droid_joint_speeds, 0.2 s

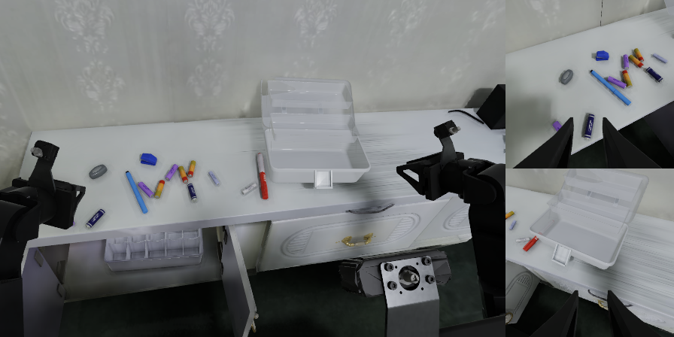R joints -16 38 -9 -129 -51 -4 85, 507 -286 516, 77 28 -57, 34 -94 0, 29. L joints 14 -43 14 104 58 -21 -70, 563 372 467, 76 -33 -56, -41 -91 -1, 29. Torso joints 274. Base. Camera 98 193 1022, 64 -23 -73, -21 -97 12

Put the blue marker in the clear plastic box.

[0.00, 0.00, 0.00, 0.00, 0.00, 0.00, 0.00, 0.70, 0.00, 0.00, 0.00, 0.00, 0.00, 0.00, 0.00, 0.71, 0.000, 0.043, 0.000, 0.00]
